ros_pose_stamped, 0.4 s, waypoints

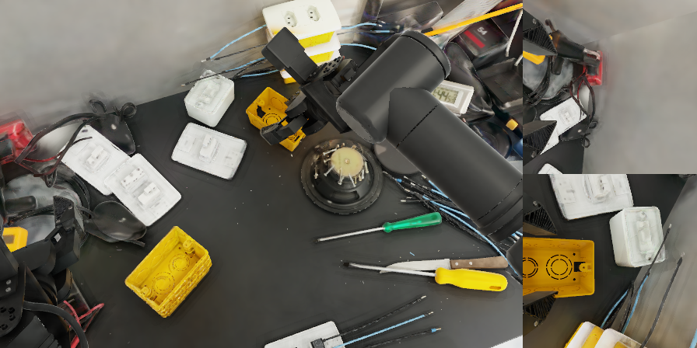R 602 -97 38, 42 28 -87, 54 -84 0, 66. L 466 295 237, 81 9 -57, 11 -99 0, 77. Camera 164 91 865, 38 -13 -92, -33 -94 0
right_pose: {position: {x: 0.6017, y: -0.0974, z: 0.0379}, orientation: {x: -0.926, y: -0.274, z: -0.247, w: 0.076}}
right_gripper: {position: 0.0664}
left_pose: {position: {x: 0.4662, y: 0.2949, z: 0.2369}, orientation: {x: -0.885, y: -0.049, z: -0.462, w: 0.027}}
left_gripper: {position: 0.0774}

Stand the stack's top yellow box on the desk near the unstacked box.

right_pose: {position: {x: 0.6022, y: -0.0973, z: 0.0372}, orientation: {x: -0.927, y: -0.274, z: -0.245, w: 0.073}}
right_gripper: {position: 0.0861}
left_pose: {position: {x: 0.4657, y: 0.2950, z: 0.2367}, orientation: {x: -0.885, y: -0.048, z: -0.462, w: 0.027}}
left_gripper: {position: 0.0763}
